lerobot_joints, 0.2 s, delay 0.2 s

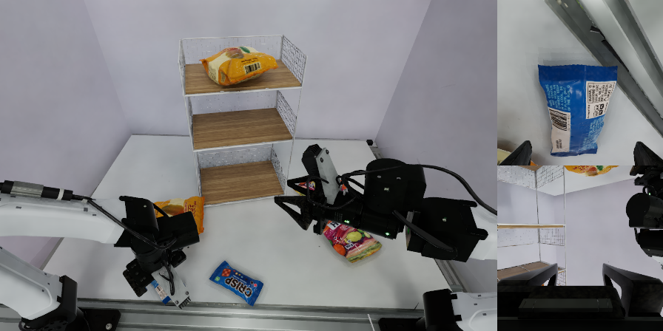R joints 68 59 47 -1 10 3, 165 -66 307, 51 83 -23, -85 53 3, 54. L joints -64 82 45 -56 -7 69, 108 227 53, 9 11 -99, -74 68 1, 79. Camera -165 7 668, 75 1 -66, 2 -100 1
{"right_j1.pos": 68.2, "right_j2.pos": 59.3, "right_j3.pos": 47.3, "right_j4.pos": -1.0, "right_j5.pos": 10.1, "right_j6.pos": 3.4, "right_grip.pos": 56, "left_j1.pos": -63.7, "left_j2.pos": 81.9, "left_j3.pos": 45.0, "left_j4.pos": -55.6, "left_j5.pos": -7.0, "left_j6.pos": 68.6, "left_grip.pos": 83}

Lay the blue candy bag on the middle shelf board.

{"right_j1.pos": 68.2, "right_j2.pos": 59.3, "right_j3.pos": 47.3, "right_j4.pos": -1.0, "right_j5.pos": 10.1, "right_j6.pos": 3.4, "right_grip.pos": 57, "left_j1.pos": -64.5, "left_j2.pos": 85.9, "left_j3.pos": 41.1, "left_j4.pos": -47.5, "left_j5.pos": -7.1, "left_j6.pos": 70.0, "left_grip.pos": 84}
